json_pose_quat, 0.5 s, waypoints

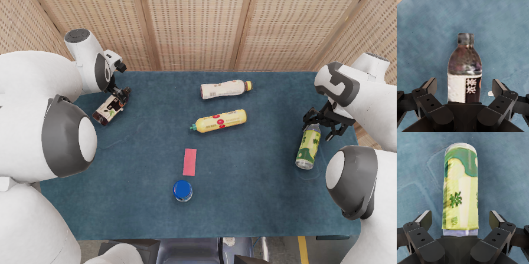R 569 -382 68, -41 11 -91, 26 97 0, 85. L 601 438 68, 0 0 -100, -42 -91 0, 85. Camera 170 36 888, 37 4 -93, 16 -99 2
{"right": {"position": [0.569, -0.382, 0.068], "rotation": [0.214, -0.126, -0.968, -0.028], "gripper": 0.085}, "left": {"position": [0.601, 0.438, 0.068], "rotation": [0.000, -0.976, 0.216, 0.000], "gripper": 0.085}}

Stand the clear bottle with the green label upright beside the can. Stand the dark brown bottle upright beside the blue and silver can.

{"right": {"position": [0.563, -0.381, 0.022], "rotation": [0.209, -0.125, -0.969, -0.028]}, "left": {"position": [0.604, 0.436, 0.019], "rotation": [0.000, -0.975, 0.223, -0.002]}}
